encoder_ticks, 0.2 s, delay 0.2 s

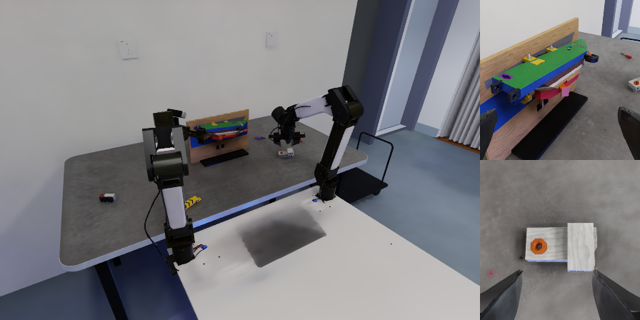R joints 5 78 49 -33 23 34, 323 -344 87, 43 -37 -83, -58 -81 6, 49. L joints -15 70 47 8 39 12, 342 102 252, 56 -80 -23, -82 -57 0, 88. Camera -577 430 666, 75 -43 -49, -50 -87 0
2106,2936,2611,1676,2308,2433,49,1880,2846,2584,2142,2496,2180,88

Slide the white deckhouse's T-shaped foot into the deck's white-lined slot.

2077,2945,2614,1660,2301,2399,48,1880,2846,2584,2142,2496,2180,88
